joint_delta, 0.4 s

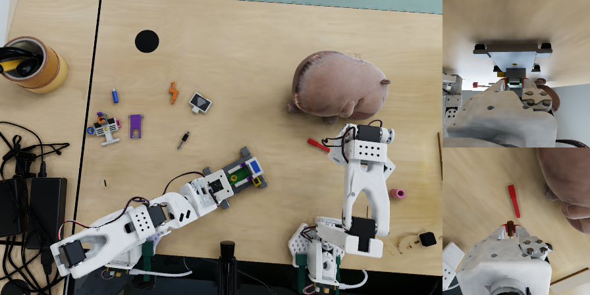R joints 0 -2 7 87 -29, 188 -213 58, -6 -8 -100, 81 -58 0, 9. L joints 59 -50 79 4 94, 105 14 49, 39 -72 -57, 88 48 -1, 21. Camera 101 17 669, 12 1 -99, 7 -100 0

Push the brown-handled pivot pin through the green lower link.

R272228655558762491 L500500501499500497
